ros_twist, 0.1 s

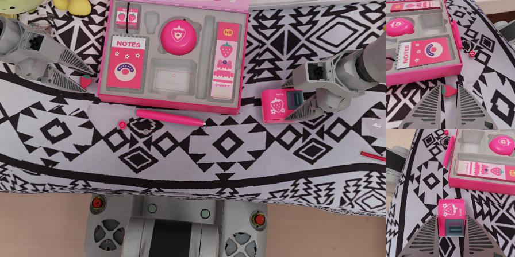R 401 -231 69, -6 37 -93, 99 15 -1, 63. L 415 234 29, -10 -54 -84, -98 18 0, 35. Base. Camera 130 -47 1084, 18 2 -98, 10 -100 0

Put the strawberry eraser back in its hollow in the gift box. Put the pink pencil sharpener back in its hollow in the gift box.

right_twist: {linear: {x: 0.004, y: 0.019, z: 0.168}, angular: {x: -0.03, y: 0.00, z: 0.01}}
right_gripper: {position: 0.058}
left_twist: {linear: {x: 0.021, y: -0.018, z: 0.149}, angular: {x: 0.00, y: 0.00, z: 0.00}}
left_gripper: {position: 0.030}
cmd_vel: {linear: {x: 0.000, y: 0.000}, angular: {z: 0.00}}
